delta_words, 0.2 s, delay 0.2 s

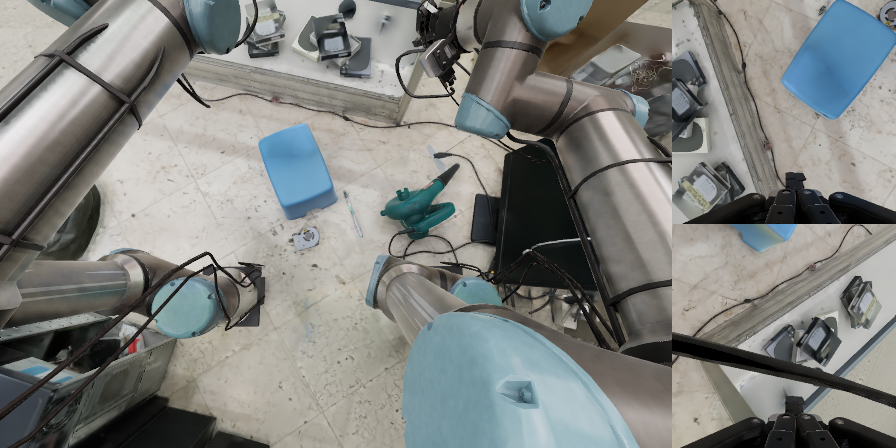R 178 497 475, -24 78 58, -66 -57 49, 0. L -239 486 467, 4 98 19, -52 19 -83, 1. Camera 838, 0 99 16, 100 0 0

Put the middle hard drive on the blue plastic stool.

R left 63 down 91 away 106 tipaway 1 cw 14 tipleft 15 open 1 L right 63 down 97 away 103 tipnear 8 ccw 24 tipright 9 close 1
